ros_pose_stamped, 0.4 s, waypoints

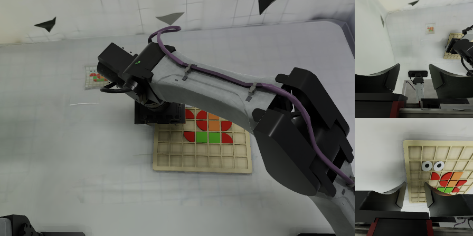R 278 57 21, 28 -8 -96, -2 -100 7, 54. L 276 351 310, 45 -2 -89, -1 -100 2, 87. Camera 6 11 682, 39 2 -92, 1 -100 -2
right_pose: {position: {x: 0.2780, y: 0.0572, z: 0.0205}, orientation: {x: 0.989, y: -0.006, z: 0.143, w: 0.038}}
right_gripper: {position: 0.0545}
left_pose: {position: {x: 0.2762, y: 0.3512, z: 0.3096}, orientation: {x: 0.973, y: -0.003, z: 0.231, w: 0.009}}
left_gripper: {position: 0.0870}

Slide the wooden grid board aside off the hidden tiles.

right_pose: {position: {x: 0.2771, y: 0.0579, z: 0.0197}, orientation: {x: 0.989, y: -0.005, z: 0.140, w: 0.036}}
right_gripper: {position: 0.0252}
